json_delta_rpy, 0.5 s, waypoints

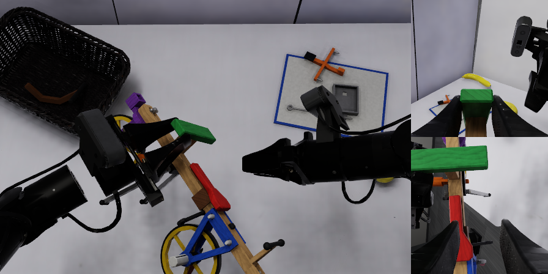R 278 -56 268, 10 87 -49, 18 -50 -85, 34. L 313 58 294, 54 -84 -2, -84 -54 9, 26. Camera 28 14 931, 40 0 -92, 1 -100 0

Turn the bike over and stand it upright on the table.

{"right": {"position": {"x": 0.0, "y": 3.1, "z": 7.1}, "rotation": {"roll": 0.0, "pitch": -1.3, "yaw": 0.3}}, "left": {"position": {"x": -0.2, "y": -0.2, "z": 0.1}, "rotation": {"roll": 0.0, "pitch": 0.0, "yaw": -0.1}, "grip": 0.00}}
